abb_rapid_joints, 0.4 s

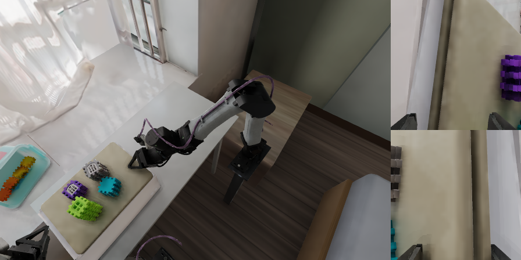R joints 53 98 53 15 0 71, 285 79 148, 51 69 -51, -2 -58 -81, 36. L joints 43 100 70 -66 58 21, 309 408 164, 54 -65 -53, 15 -55 82, 40. Camera -88 171 861, 36 -42 -83, -76 -65 0
T_ROB_R: MoveAbsJ [53.4,98.3,53.1,14.6,0.0,70.7], vmax, fine, tool0;
T_ROB_R: g_MoveTo 35.8;
T_ROB_L: MoveAbsJ [43.3,100.4,69.6,-65.5,57.6,21.0], vmax, fine, tool0;
T_ROB_L: g_MoveTo 39.9;

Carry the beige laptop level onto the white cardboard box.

T_ROB_R: MoveAbsJ [54.2,97.7,51.8,14.8,2.0,69.8], vmax, fine, tool0;
T_ROB_R: g_MoveTo 0.0;
T_ROB_L: MoveAbsJ [45.5,101.9,76.8,-73.0,58.2,28.0], vmax, fine, tool0;
T_ROB_L: g_MoveTo 40.0;
